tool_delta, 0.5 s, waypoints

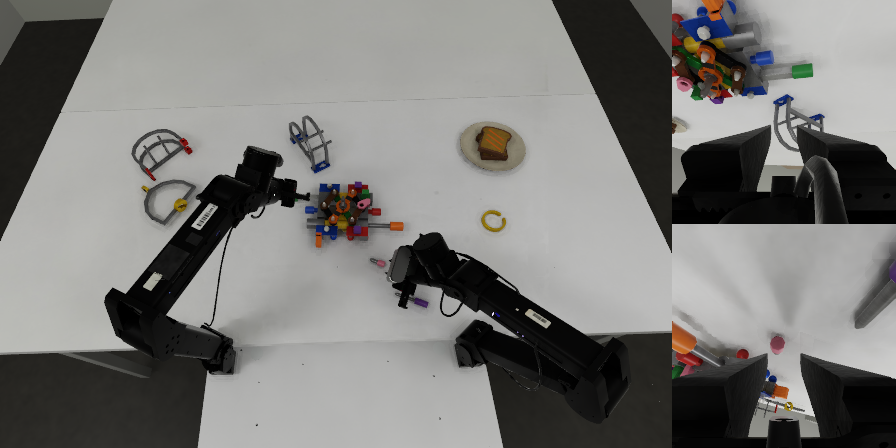R 117 872 362, -54 74 41, -34 25 -91, 29. L -136 745 510, 24 77 60, -96 8 28, 25. Camera 908, -2 87 49, 100 2 0

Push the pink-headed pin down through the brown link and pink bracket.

R497493499504498502499 L567630418489497467501
